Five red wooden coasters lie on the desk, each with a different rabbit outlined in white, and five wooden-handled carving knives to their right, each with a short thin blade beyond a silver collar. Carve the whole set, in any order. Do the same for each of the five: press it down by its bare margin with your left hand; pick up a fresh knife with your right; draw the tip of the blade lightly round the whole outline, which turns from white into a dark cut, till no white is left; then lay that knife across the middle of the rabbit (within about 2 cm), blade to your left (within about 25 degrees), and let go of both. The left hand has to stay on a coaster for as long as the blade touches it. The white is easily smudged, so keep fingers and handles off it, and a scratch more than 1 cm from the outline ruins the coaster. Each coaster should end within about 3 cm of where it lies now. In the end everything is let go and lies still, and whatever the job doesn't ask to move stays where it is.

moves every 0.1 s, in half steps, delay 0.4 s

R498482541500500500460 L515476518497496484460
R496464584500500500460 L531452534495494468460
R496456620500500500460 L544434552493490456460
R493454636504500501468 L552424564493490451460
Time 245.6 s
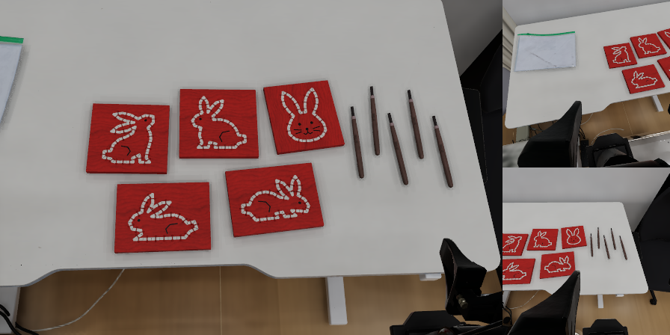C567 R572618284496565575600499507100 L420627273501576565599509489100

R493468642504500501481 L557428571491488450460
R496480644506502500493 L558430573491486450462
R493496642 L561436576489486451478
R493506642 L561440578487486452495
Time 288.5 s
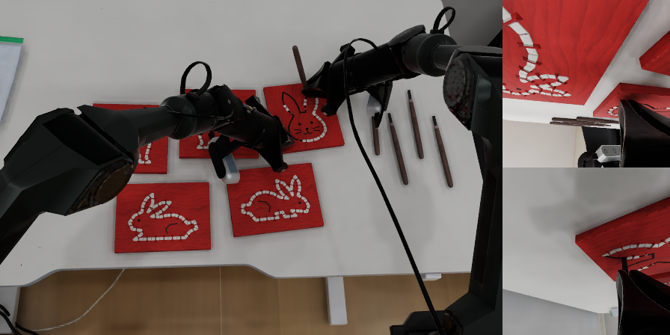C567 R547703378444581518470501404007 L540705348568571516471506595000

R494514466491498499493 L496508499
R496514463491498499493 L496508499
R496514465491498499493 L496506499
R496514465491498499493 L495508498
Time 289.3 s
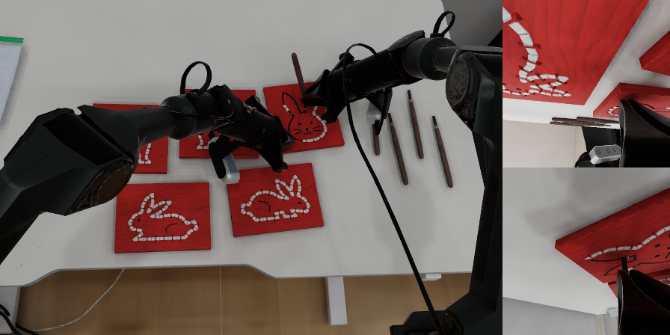C567 R547703373444581515470497405007 L540705348568571516471506595000

R498510482 L496508499
R499488485497500499493 L496508499
R500466487502500499493 L496508499
R503466503506500498493 L496508499
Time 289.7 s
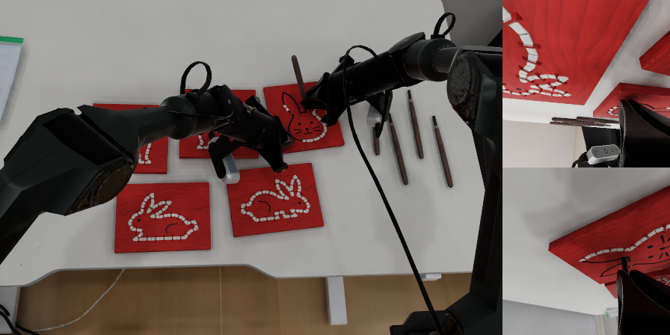C567 R547703372444582514470496405007 L540705348568571516471506595000

R506476523508500499493 L496508499
R510492535508502499493 L496508499
R513498542510502499493 L496506499
R515506535508502497493 L496508499
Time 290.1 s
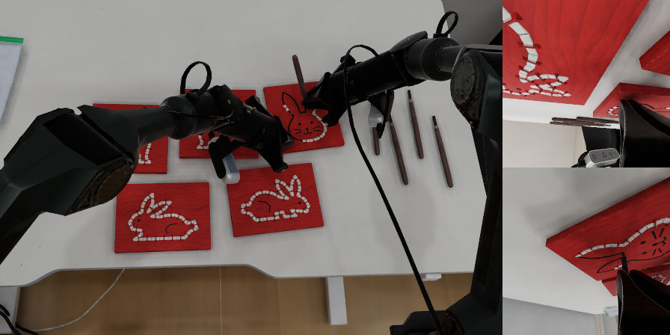C567 R547700371444582514470496405007 L540705348568571516471506595000

R511512526504502499493 L496508499
R508514512 L496508499
R507518508 L496508499
R506520506499500498493 L496508499
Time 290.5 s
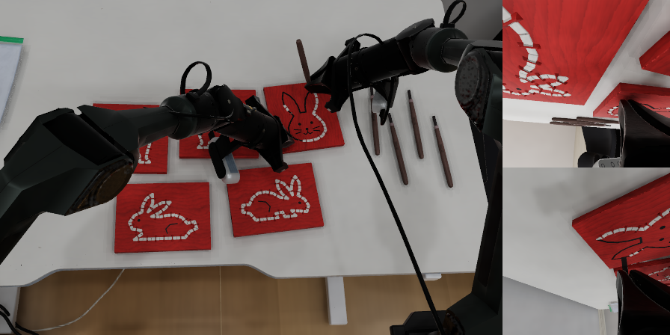C567 R548696378444580520470502405007 L540705348568571516471506595000

R505524507 L496508499
R504524505 L496508499
R506524504 L496508499
R504522501 L496508499
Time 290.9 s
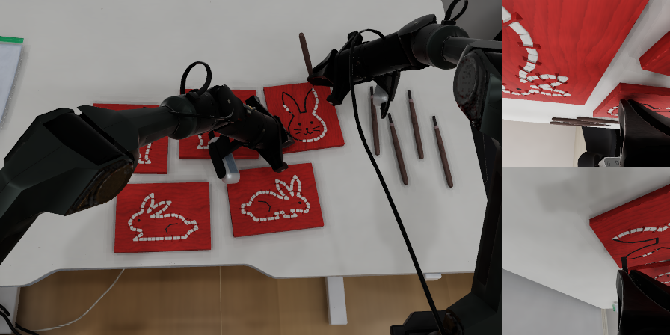C567 R549696382444580522469505405007 L540705348568571516471506595000

R505520496 L496508499
R504518494 L496508499
R504516492 L496508499
R502514493 L496508499
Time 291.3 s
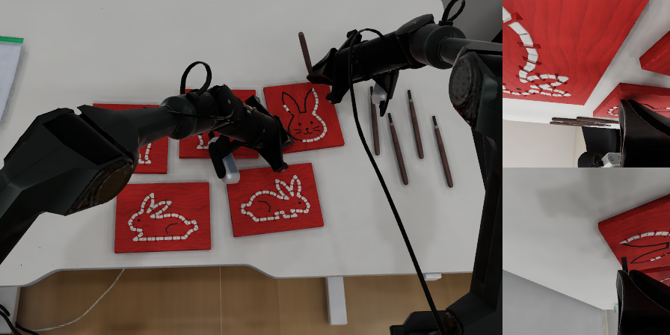C567 R549698384444580523469506405007 L540705348568571516471506595000

R502512493 L496506499
R502512493 L496506499
R502512493 L495508498
R502510493 L495508498
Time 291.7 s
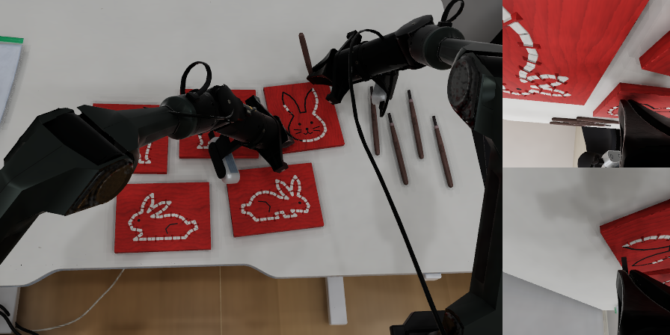C567 R550699384445580523469506405007 L540705348568571516471506595000

R501506496 L496508499
L496508499
L496508499
L496508499
L496506499
L496506499
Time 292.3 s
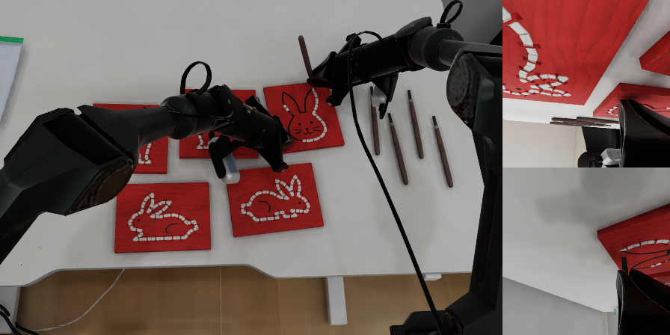C567 R550700383445580522469505405007 L540705348568571516471506595000

R499512498 L496508499
R501520497498502501493 L496508499
R502522495 L495508498
R505518496498504501493 L495508498
R507516491497504499493 L496508499
R511516483496504499493 L496508499
R512516479493504498493 L495508498
R515516476493504498493 L496508499
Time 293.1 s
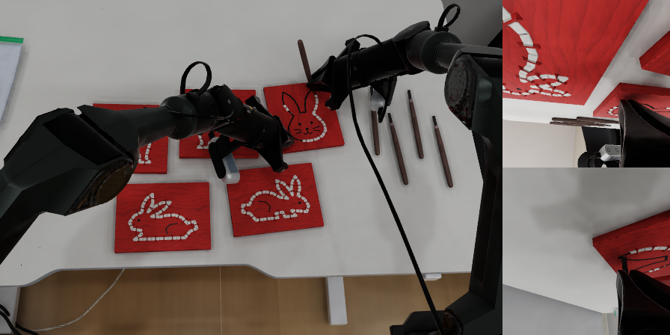C567 R550703382445581521469503405007 L540705348568571516471506595000

R514516474493502498493 L496508499
R512516473493500498493 L496508499
R510516473493500498493 L495508498
R506516470493500498493 L495508498
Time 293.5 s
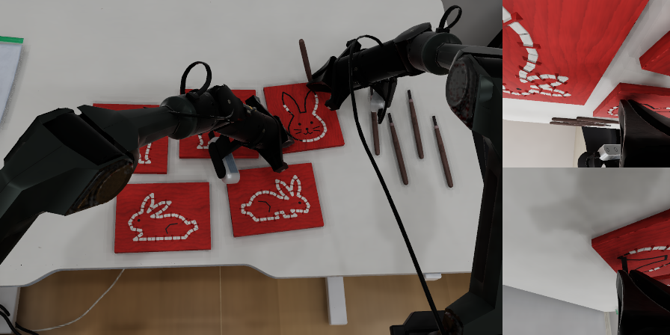C567 R550703382444580521467502406007 L540705348568571516471506595000

R506516468493500498493 L496508499
R506516468493500498493 L496508499
R504516469493500498493 L496508499
R502516470493500498493 L496508499
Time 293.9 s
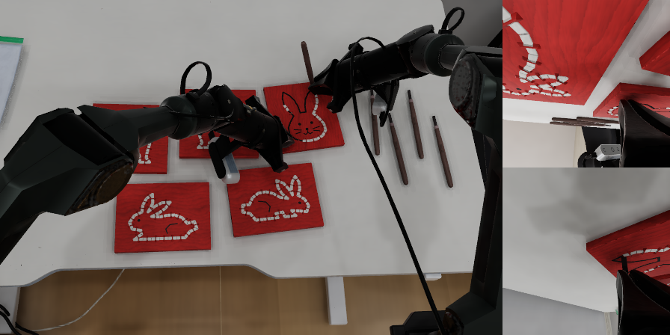C567 R551703380444581520466500406007 L540705348568571516471506595000

R502516470493498498493 L496508499
R500514470493498498493 L496508499
R499514468493498498493 L496508499
R497514467491498499493 L496508499
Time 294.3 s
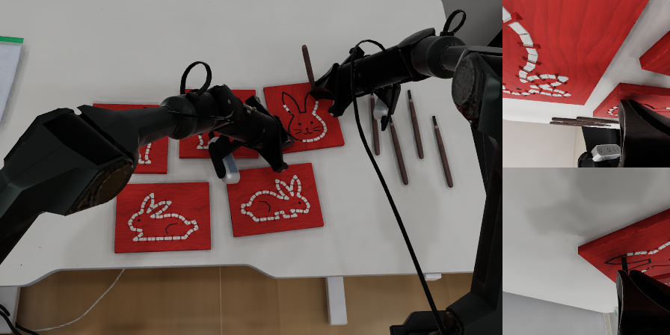C567 R551703378445581519466499406007 L540705348568571516471506595000

R495514468491496499493 L496508499
R493514468493496498493 L496506499
R492514467493496498493 L496508499
R492514465491496499493 L496508499
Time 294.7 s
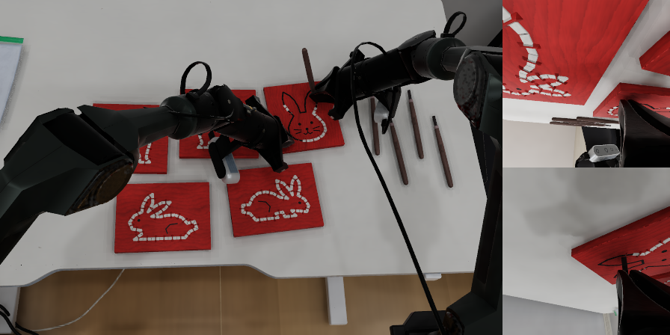C567 R551703376445581518466497406007 L540705348568571516471506595000

R491514467491496499493 L496508499
R488514466493496498493 L496506499
R489514468493496498493 L496506499
R490514472493496498493 L495508498
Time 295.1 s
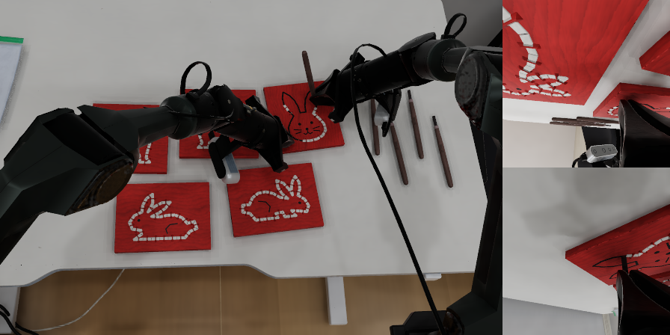C567 R551703374445582517466496406007 L540705348568571516471506595000

R492512477496496499493 L496508499
R493510479496496499493 L496508499
R494496483497496499493 L496508499
R495482487499496498493 L496508499
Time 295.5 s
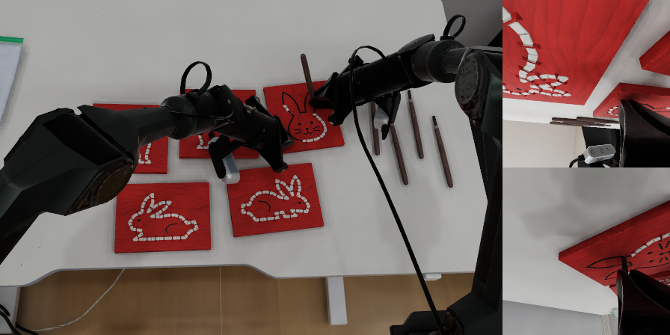C567 R551703372445582516466495406007 L540705348568571516471506595000

R496486489 L496508499
R496490495 L496506499
R497500497 L496508499
R497508497498500501493 L496508499
R499512496 L495508498
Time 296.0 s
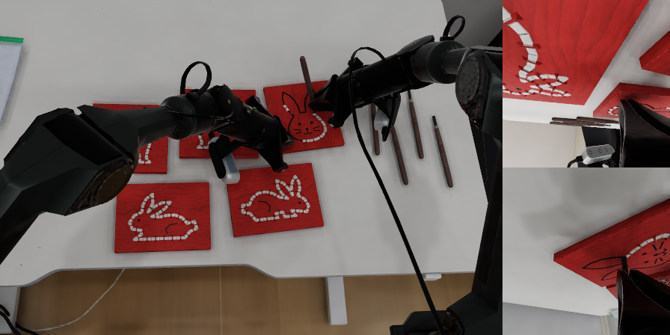C567 R551702371445582514467494406007 L540705348568571516471506595000

R502516493496502501493 L496508499
R507514489496502501493 L496508499
R509514484494504500493 L495508498
R512512481494504500493 L495508498
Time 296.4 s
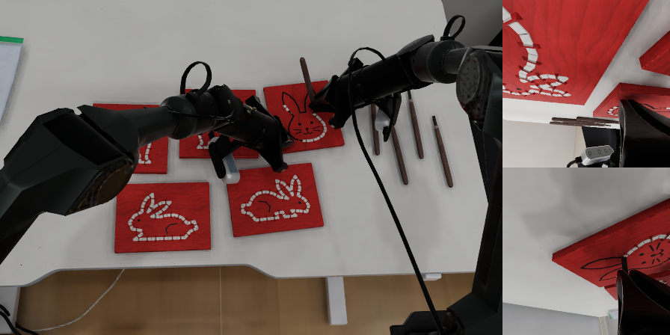C567 R551703370445583514468494406007 L540705348568571516471506595000

R515514478494504500493 L496508499
R517514477492504501493 L496508499
R517512475492504501493 L496508499
R519514474493504498493 L496508499
